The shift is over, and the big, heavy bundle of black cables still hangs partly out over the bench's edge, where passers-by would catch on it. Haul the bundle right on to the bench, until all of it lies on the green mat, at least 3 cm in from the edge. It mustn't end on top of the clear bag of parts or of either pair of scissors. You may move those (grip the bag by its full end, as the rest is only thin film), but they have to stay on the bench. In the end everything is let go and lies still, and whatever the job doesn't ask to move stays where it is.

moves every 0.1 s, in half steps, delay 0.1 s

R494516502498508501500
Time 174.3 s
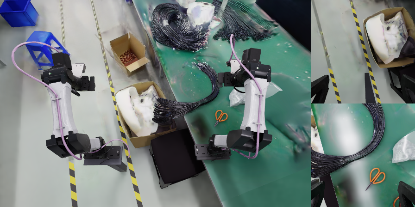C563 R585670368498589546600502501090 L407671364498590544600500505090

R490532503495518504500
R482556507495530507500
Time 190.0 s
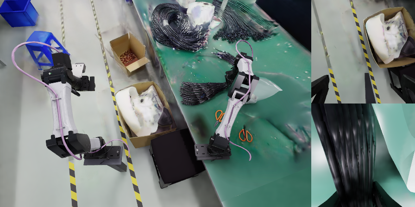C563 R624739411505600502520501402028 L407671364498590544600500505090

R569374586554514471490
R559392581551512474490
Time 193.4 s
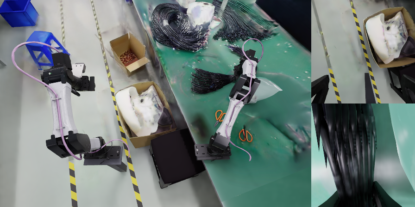C563 R644740428522594525513523404028 L407671364498590544600500505090

R508524563522494489490
R508524563522494489490
R510524562522494489490
R510522562522496489490
R513520559522496489490
R514518558522496489490
R514518558522496489490
R514518558522496489490
R511506535513500494540
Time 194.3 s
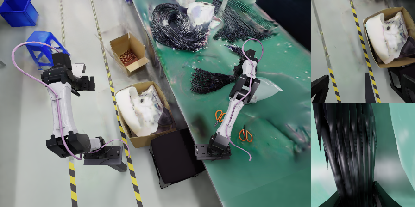C563 R644740428522594525513523404028 L407671364498590544600500505090

R507494512506502498540
R506494511506500498537
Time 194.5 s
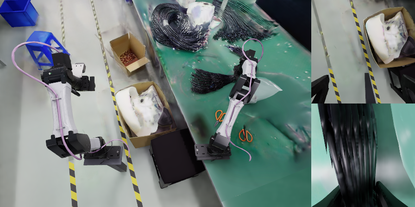C563 R645739430524593529512527404050 L407671364498590544600500505090

R490514482491498505508
R481520477487496506500
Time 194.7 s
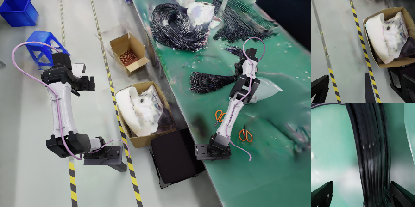C563 R647737433527590533512531406071 L407671364498590544600500505090

R478520474485496507500
R473498468487494506500
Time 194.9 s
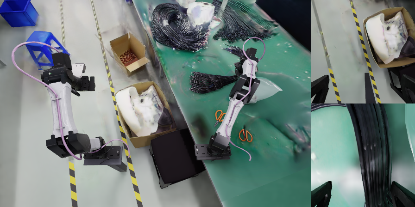C563 R647737434527590534511532406072 L407671364498590544600500505090

R467474460488494505500
R458436446491494505509
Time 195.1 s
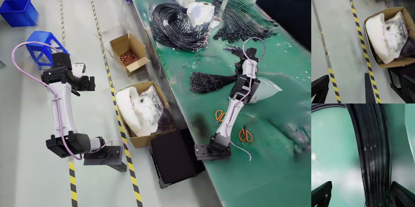C563 R647736433527590534511532406072 L407671364498590544600500505090

R451398437494496502509
R443380431494494499508
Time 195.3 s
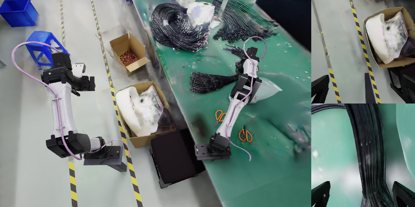C563 R646731431528590534511532406079 L407671364498590544600500505090

R435386424492492499500
R423406416483490501505
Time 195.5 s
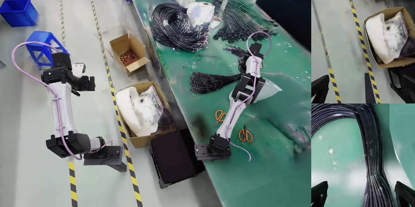C563 R644713427532586540512538408084 L407671364498590544600500505090

R415428404474490506500
R412442397470490507505
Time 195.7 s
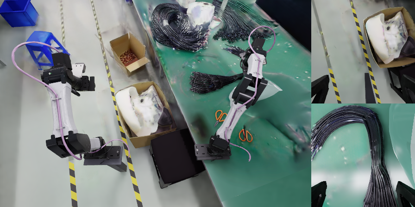C563 R640702424534584542514540409087 L407671364498590544600500505090

R413444388465490508500
R429478405466490510500
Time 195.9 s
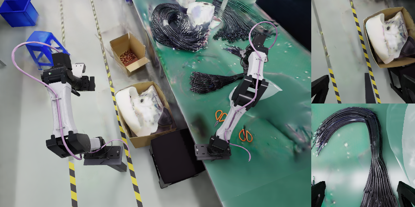C563 R637696421534584542515539409089 L407671364498590544600500505090

R447510427469492510500
R463536445469494510500
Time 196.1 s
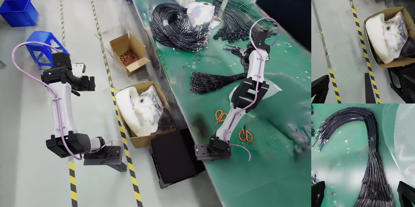C563 R633689416534585541516538409089 L407671364498590544600500505090

R469548453471494511500
R468546459472492510500
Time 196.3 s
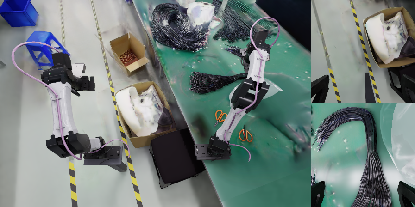C563 R633689415534585539516536408089 L407671364498590544600500505090

R468544461475492510500
R472540466476494509500
